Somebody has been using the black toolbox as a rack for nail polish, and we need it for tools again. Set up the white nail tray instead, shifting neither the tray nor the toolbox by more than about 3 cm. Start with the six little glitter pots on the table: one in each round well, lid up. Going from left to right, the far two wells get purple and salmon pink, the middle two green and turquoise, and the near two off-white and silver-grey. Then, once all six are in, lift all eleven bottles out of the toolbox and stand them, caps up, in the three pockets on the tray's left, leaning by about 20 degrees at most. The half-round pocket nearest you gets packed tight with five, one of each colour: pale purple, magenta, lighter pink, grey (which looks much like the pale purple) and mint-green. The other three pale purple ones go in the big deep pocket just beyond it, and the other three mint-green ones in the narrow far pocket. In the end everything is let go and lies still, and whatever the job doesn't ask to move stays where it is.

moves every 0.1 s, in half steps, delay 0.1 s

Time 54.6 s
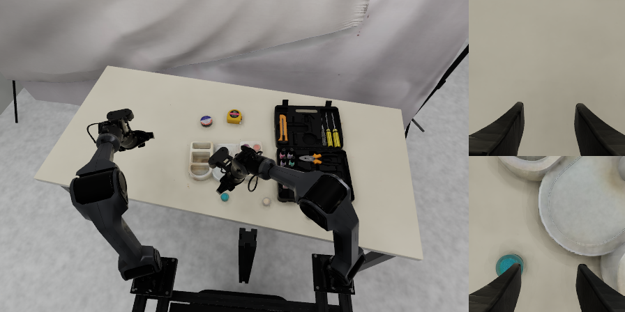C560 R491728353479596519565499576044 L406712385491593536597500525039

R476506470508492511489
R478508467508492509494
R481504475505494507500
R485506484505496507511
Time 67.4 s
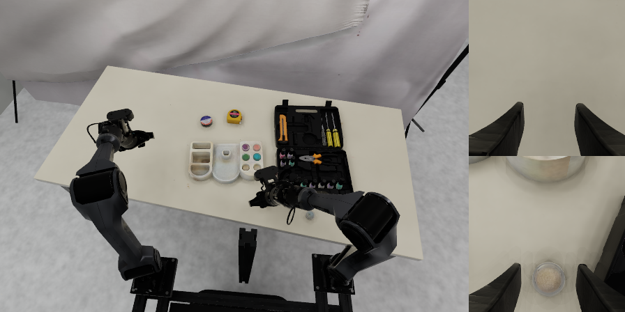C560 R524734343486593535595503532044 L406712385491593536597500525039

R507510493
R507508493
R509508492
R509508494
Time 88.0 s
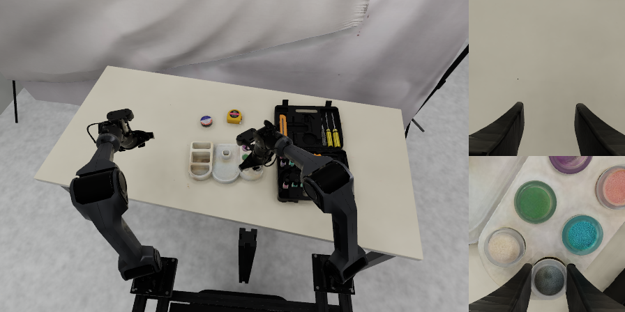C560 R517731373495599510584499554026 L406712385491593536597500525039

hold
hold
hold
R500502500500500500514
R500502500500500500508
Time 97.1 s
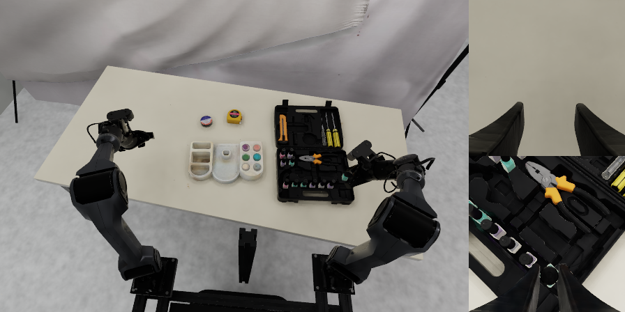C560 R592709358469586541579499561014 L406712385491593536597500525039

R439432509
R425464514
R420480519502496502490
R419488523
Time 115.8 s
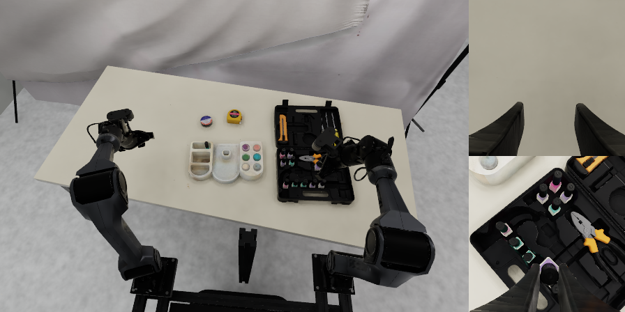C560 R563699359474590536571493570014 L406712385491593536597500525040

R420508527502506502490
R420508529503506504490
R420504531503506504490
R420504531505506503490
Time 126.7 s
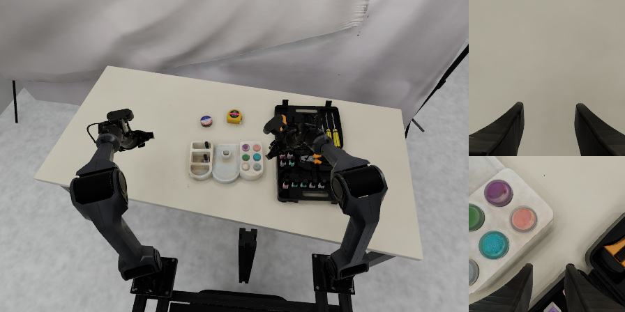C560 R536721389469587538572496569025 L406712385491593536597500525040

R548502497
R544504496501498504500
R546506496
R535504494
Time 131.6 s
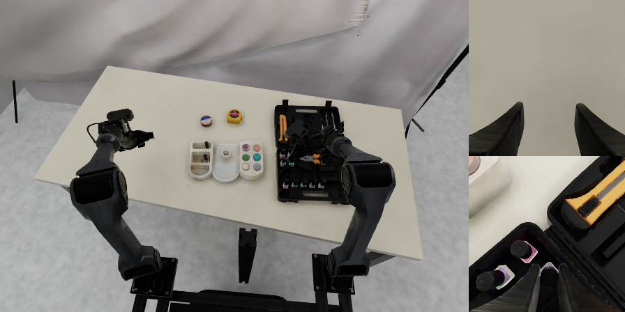C560 R551730390467587536572498569014 L406712385491593536597500525040

R501436494514500501490
R497412494513500502490
R497398494506498501490
R495388495
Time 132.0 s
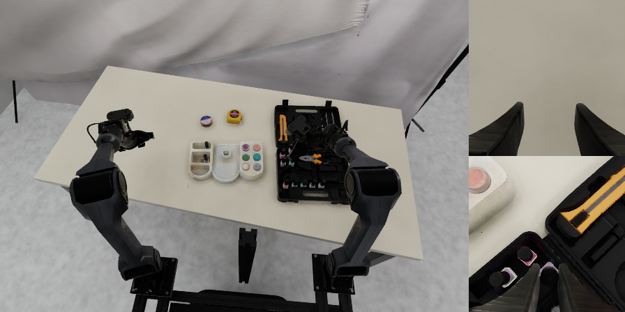C560 R550719390466585541572495569014 L406712385491593536597500525040

R493378497
R486376499502500502490
R477376498
R458406495
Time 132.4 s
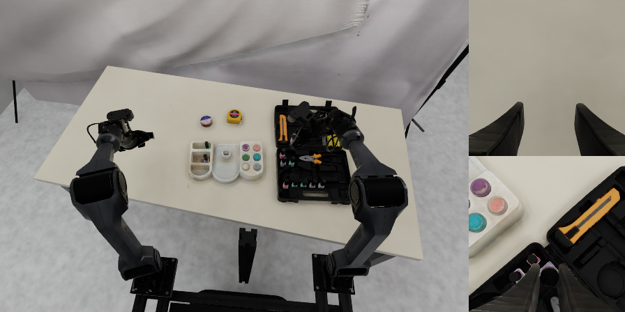C560 R549700390466585541571495570014 L406712385491593536597500525040

R446438494500498502490
R432472496
R426492497
R420502498
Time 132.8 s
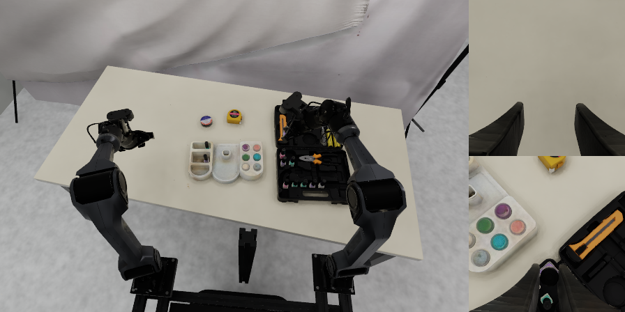C560 R538693388465585539570496571014 L406712385491593536597500525040

R420508505502502502490
R420508508
R421508510505502503490
R421508510
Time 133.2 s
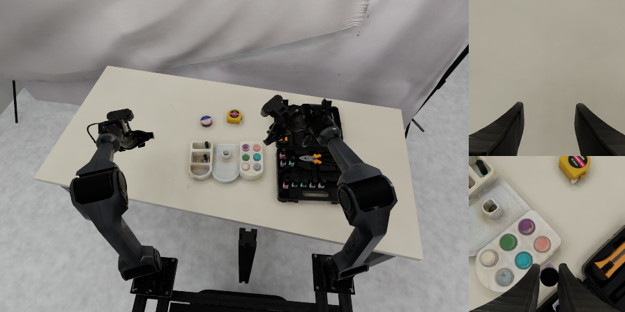C560 R524696387464585538570497572014 L406712385491593536597500525040

R421508510
R420506508505502503490
R420506508
R418506509
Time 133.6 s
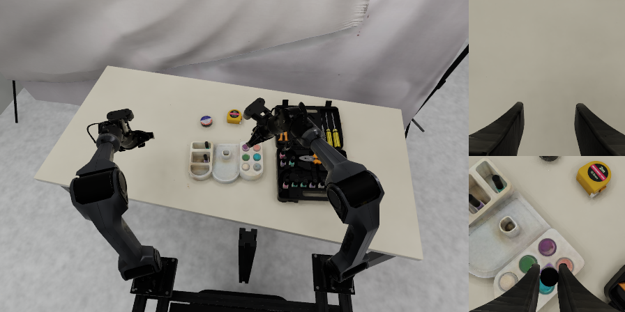C560 R511699387464585538570498572014 L406712385491593536597500525040

R418506509505500503490
R418506509505500503490
R418506509505500505490
R418506509505502505490
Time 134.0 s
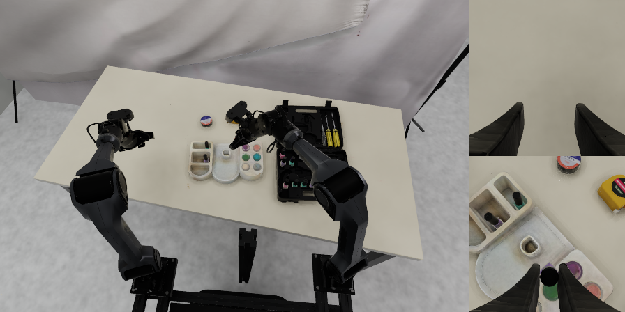C560 R497701386463585537569498572014 L406712385491593536597500525040

R416506509505502503490
R416506509
R418506507505500503490
R419508503
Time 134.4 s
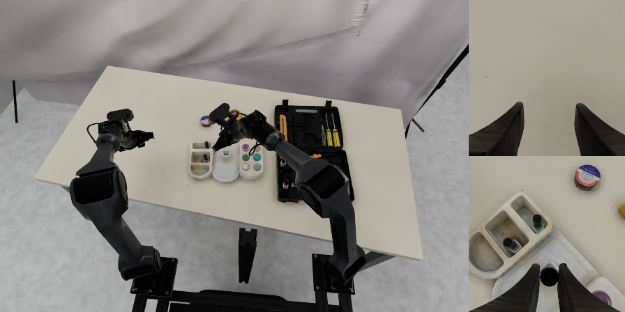C560 R483704387462584539569498572014 L406712385491593536597500525040

R421508500
R447504501
R454504502
R458506506
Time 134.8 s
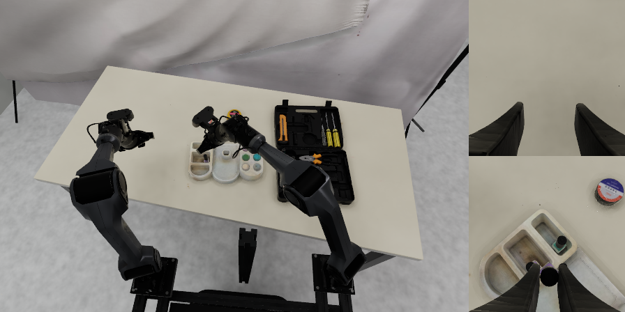C560 R472706386461584539569499572014 L406712385491593536597500525040

R456506506
R468504502
R476508502
R485510505
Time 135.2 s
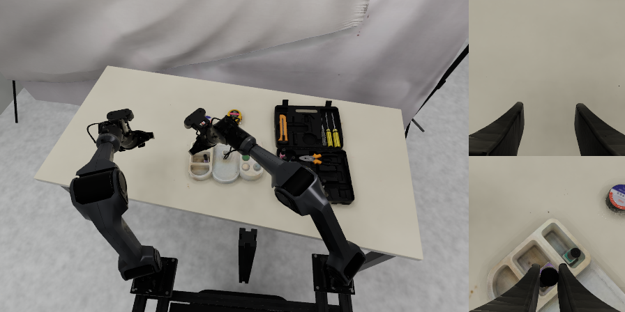C560 R466708386462584539569498572014 L406712385491593536597500525040

R487512506502500502490
R489510504
R487506506
R485504507
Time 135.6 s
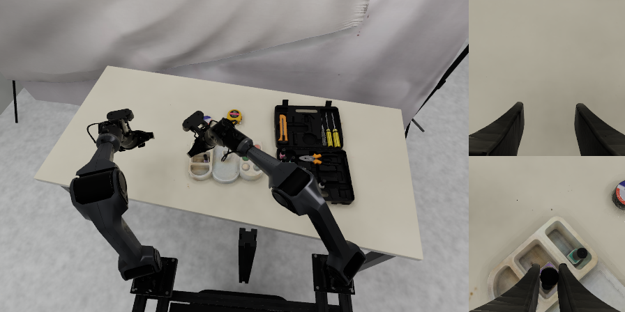C560 R465711386462585538569499572014 L406712385491593536597500525040

R485506507
R487502508
R489496508505500505490
R492490510505500505490
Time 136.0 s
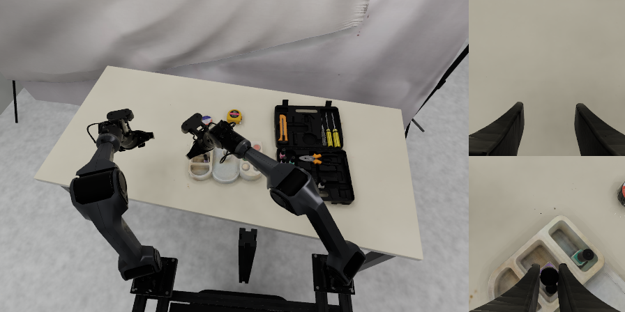C560 R464714385462585537569499572014 L406712385491593536597500525040

R494488509505500503490
R495490507
R495490507
R497494505
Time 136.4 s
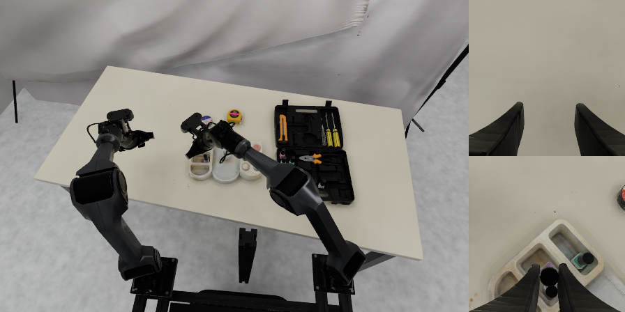C560 R463713386462584538569499572014 L406712385491593536597500525040

R499496504
R498496502
hold
hold
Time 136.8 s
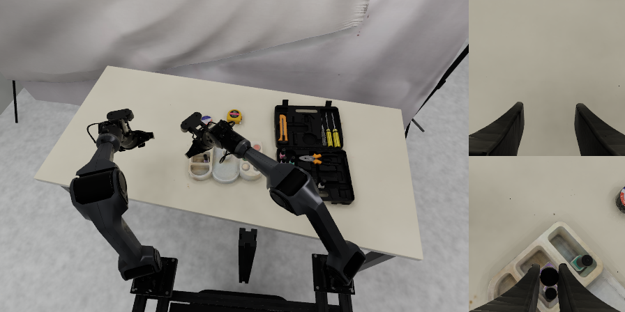C560 R463712386461583539569498572014 L406712385491593536597500525040

hold
R498506500
R498514502
R498528502498500498490
R500542502495500495490
R502552502493500493490
R502550502493500493490
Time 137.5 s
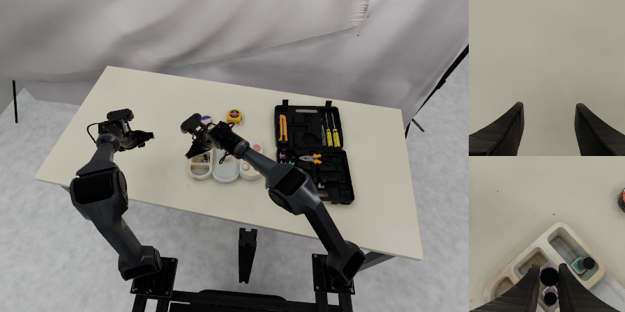C560 R463717387462584538569498572014 L406712385491593536597500525040

R502544502493500493490
R502538500495500495490
R504532497495500495490
R504522497
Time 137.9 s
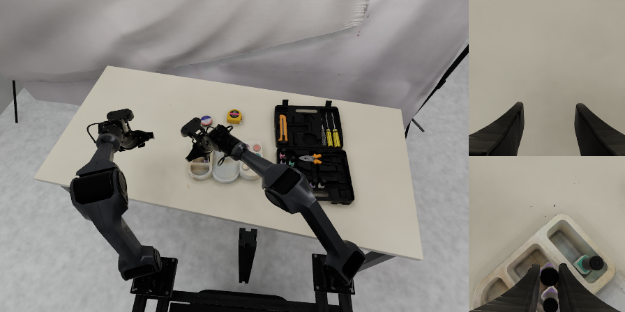C560 R462723388464586537569498572014 L406712385491593536597500525040

R504520497
R502518498
R502520498495500497490
R502524498
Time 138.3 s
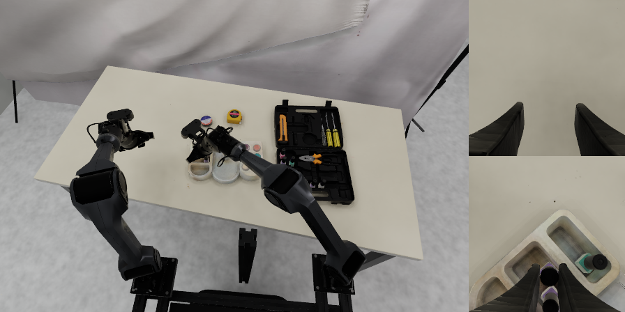C560 R462725388465586536569498572014 L406712385491593536597500525040

R502526498495500497490
R503518495
R503510495
R501504496
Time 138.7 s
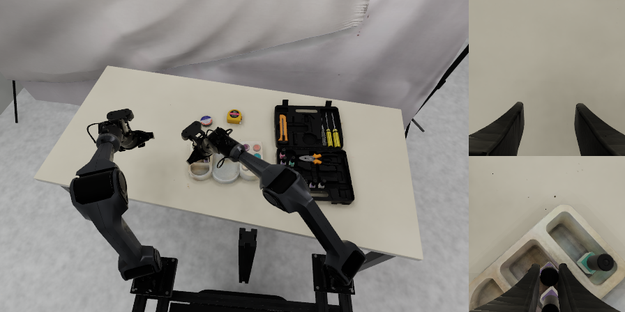C560 R462728388466587535569498572014 L406712385491593536597500525040

R501504496
R501504496
R501504496
R501504496
R501502496
R502504498
R502502498
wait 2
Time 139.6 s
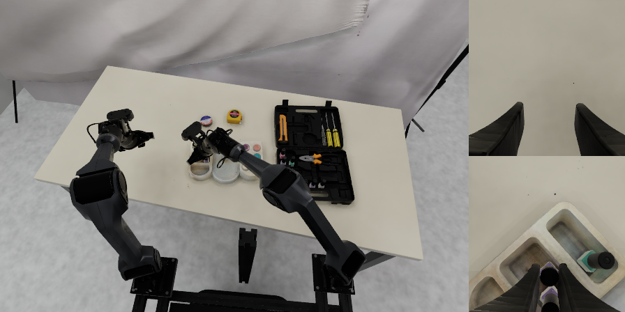C560 R463729387466588535569498572014 L406712385491593536597500525040

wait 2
R500500500500500500514
hold
R500496500
R500494500500500500492
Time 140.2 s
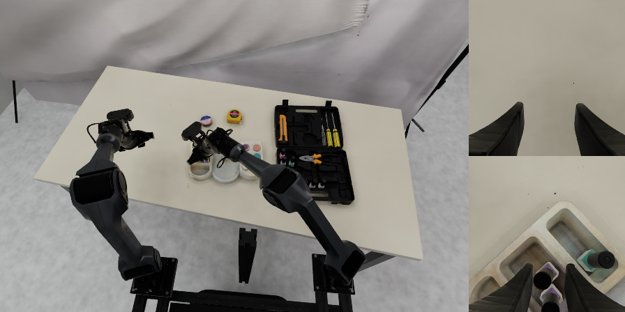C560 R463728387466588535569498572026 L406712385491593536597500525040

R500486500502500502491
R500480500502500502495
R506460499
R513438496
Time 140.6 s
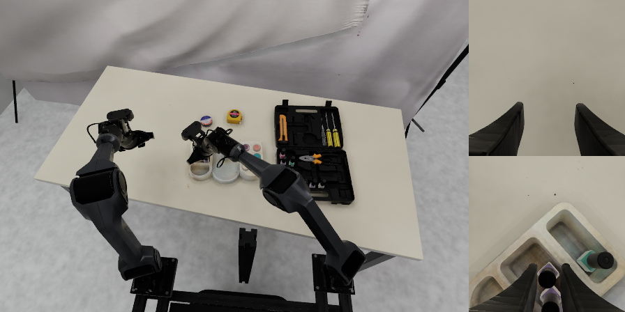C560 R463727387466588535569498572018 L406712385491593536597500525040

R535430492502500502508
R555432488502500502508
R575454486
R583472487502500500500
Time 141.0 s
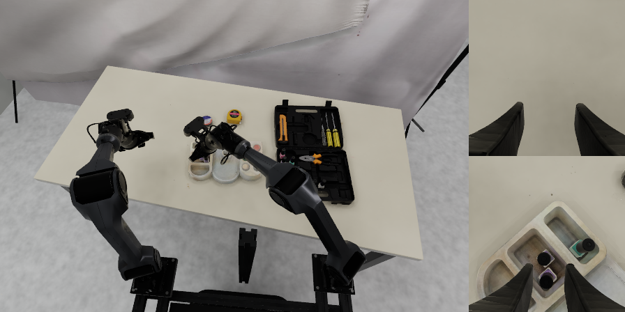C560 R469717385466588534569498572025 L406712385491593536597500525040

R587484484
R587490484502500500500
R584494483
R585496485502500500500
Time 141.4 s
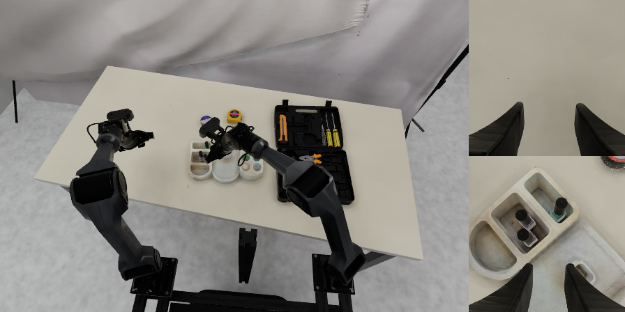C560 R483716381467588533569498572025 L406712385491593536597500525040

R584496483
R584498483504498499500
R584498483
R584498483504500499500
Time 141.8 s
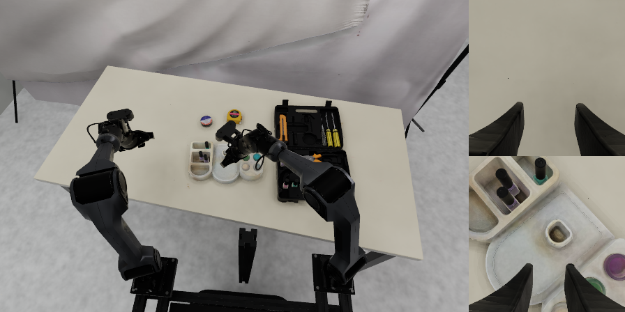C560 R497717377468589533569498573025 L406712385491593536597500525040

R586500482
R586500480502500500500
R586502480502500498500
R586502480
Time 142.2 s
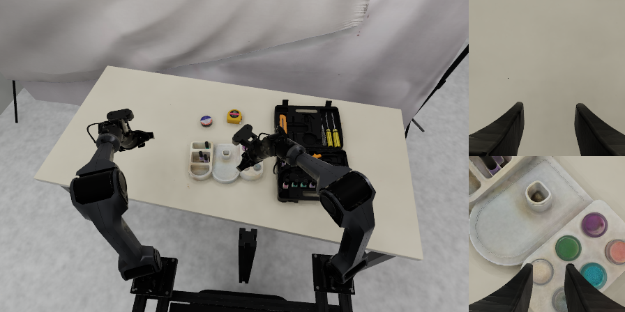C560 R511717374469589533569497573025 L406712385491593536597500525040

R585502478
R585502478504500497500
R585504478
R585504478
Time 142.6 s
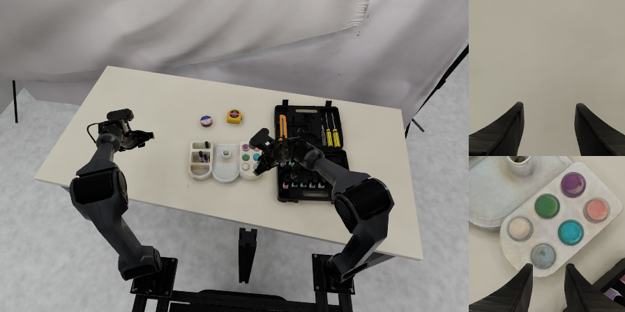C560 R524718370470590533568496573025 L406712385491593536597500525040

R587504478502498498500
R587504478
R587506476
R586508470500500498500
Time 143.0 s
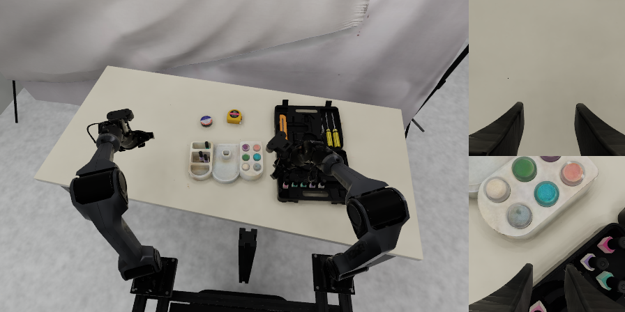C560 R538718368470589534568495573025 L406712385491593536597500525040

R584510468
R583508466497498496500
R583508466
R583510466
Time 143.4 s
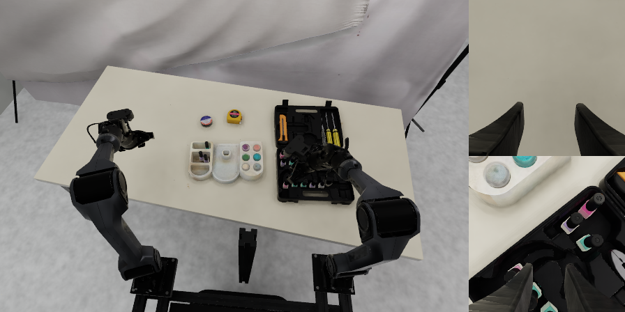C560 R552718364471590534568494573025 L406712385491593536597500525040

R583512466
R579512465498498498500
R552510472
R544512474
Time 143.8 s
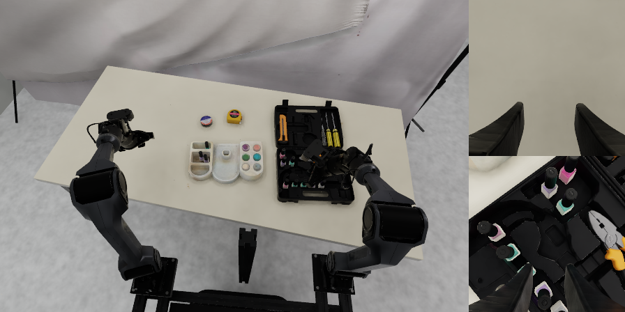C560 R565720361473590534568493573025 L406712385491593536597500525040

R540514474
R542514474
R531512478
R523516480
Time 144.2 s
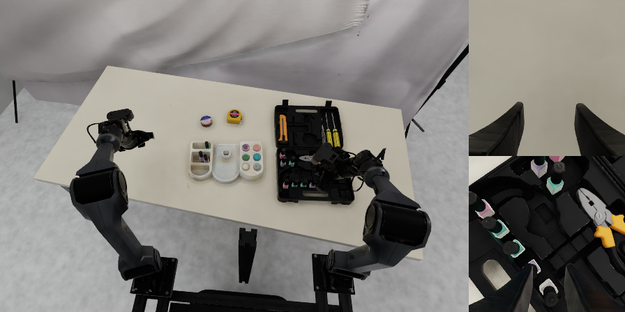C560 R572721359473590535568492573025 L406712385491593536597500525040

R515520481
R513524481
R511526484
R511526484
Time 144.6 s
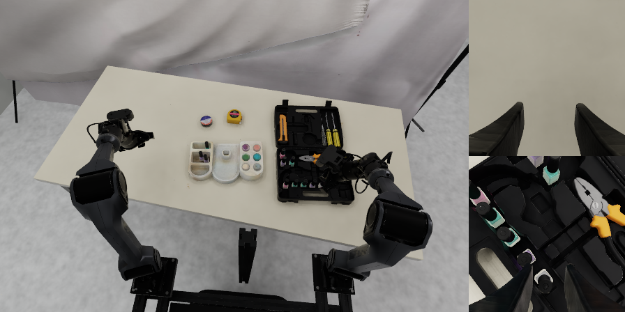C560 R575722358472590535567492574025 L406712385491593536597500525040

R511526484496500501500
R512526486
R508522486
R504518489
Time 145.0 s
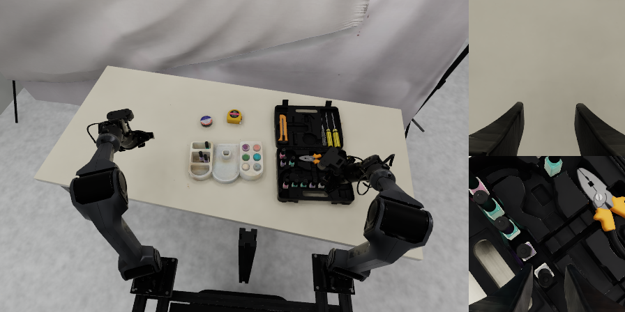C560 R576724357472590534566492575025 L406712385491593536597500525040

R502514489
R500514490
R500514490
R500512490
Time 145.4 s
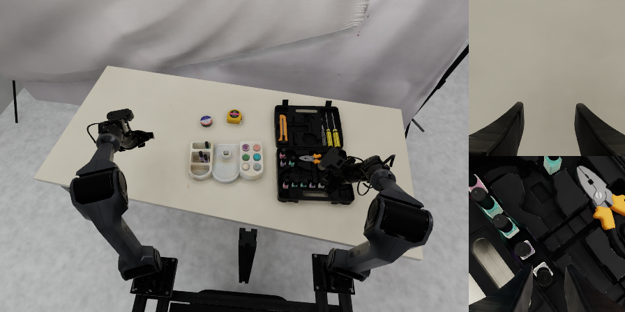C560 R576725357472590534566493575025 L406712385491593536597500525040

R501510492
R501506496
R502504498
hold
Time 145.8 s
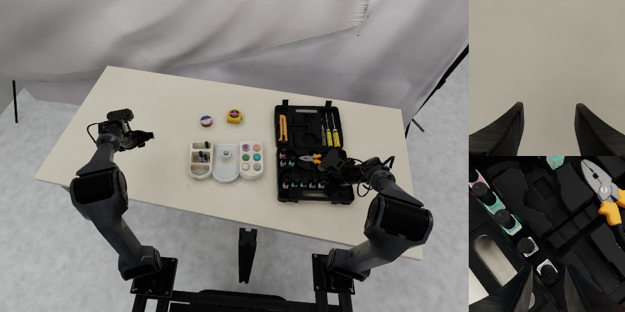C560 R576726356472590533567494574025 L406712385491593536597500525040

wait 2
R500506500498502500500
R502512500496502501500
R502514500494502501500
R502516500494502501500
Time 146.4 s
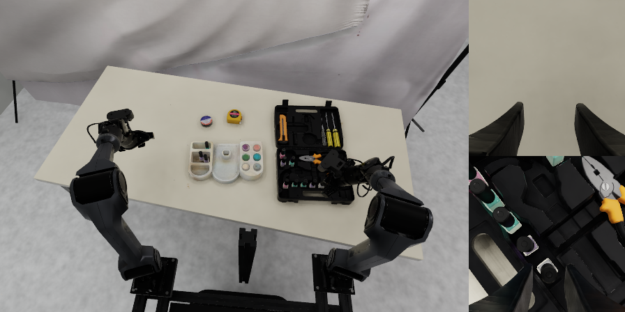C560 R576728356471591531567495574025 L406712385491593536597500525040

R502514502494500501500
R503514504494500501500
R503508506
R503500508
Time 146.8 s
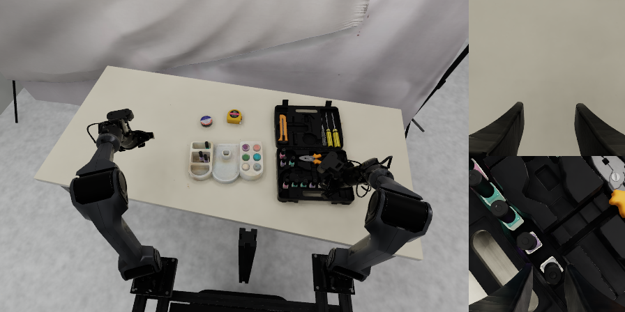C560 R576731355470591528567499574025 L406712385491593536597500525040

R504494509
R504494509
R504494509
R503494508502500500481
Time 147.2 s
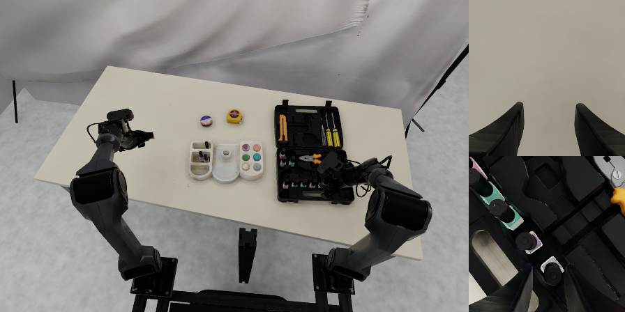C560 R576731355471591528568499573025 L406712385491593536597500525040

R503496506502500500481
R502498502502498500492
R502498502500498500494
R502498502500500500494
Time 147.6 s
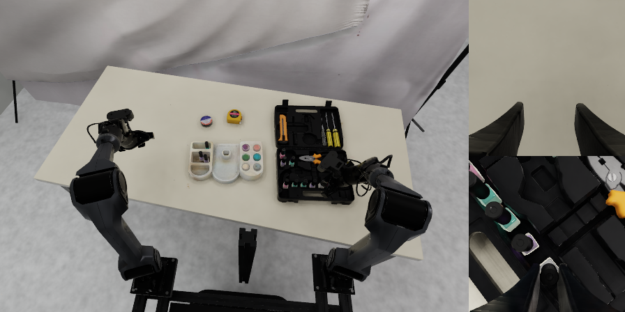C560 R577730356471591529568498573014 L406712385491593536597500525040

R500500500500500500494
hold
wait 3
R497492496502500500490
R497482494506500499490
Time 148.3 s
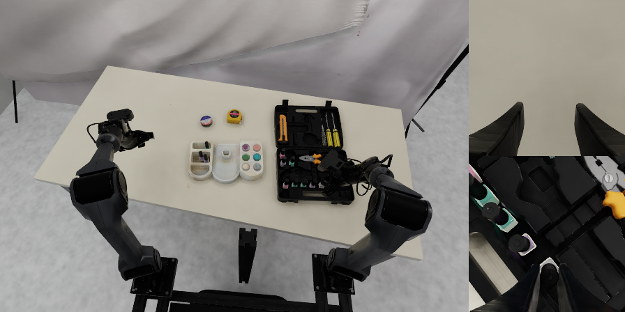C560 R577730357471591529568498573014 L406712385491593536597500525040

R496460491513500496490
R496440489521500492490
R494418491517500495490
R493402493508500499490
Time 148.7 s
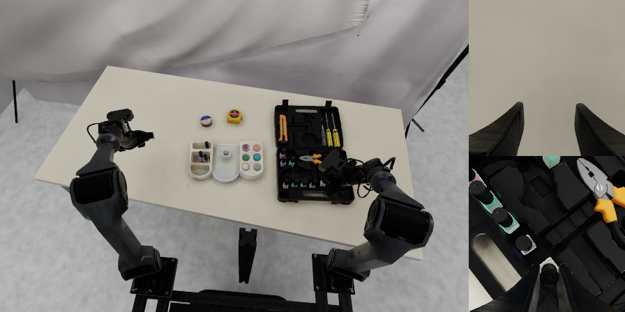C560 R577722356474589537567489573014 L406712385491593536597500525040

R483392497
R476382502
R456408506
R440438507498498502490
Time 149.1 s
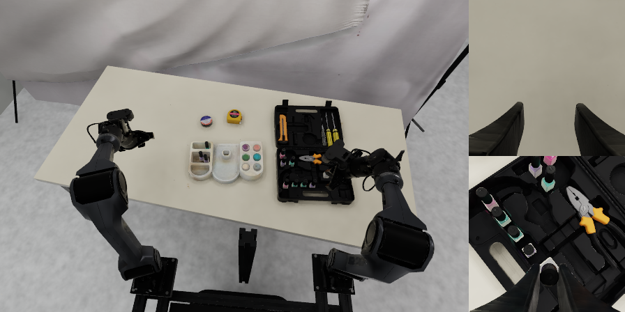C560 R574705356473589537568490573014 L406712385491593536597500525040

R426470509
R419486513
R415494515
R418496521
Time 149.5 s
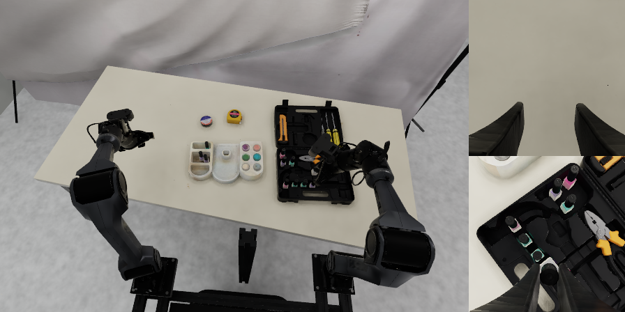C560 R561704356472590533566493575014 L406712385491593536597500525040

R419496523504502501490
R419500525
R417500525
R417502525502502502490
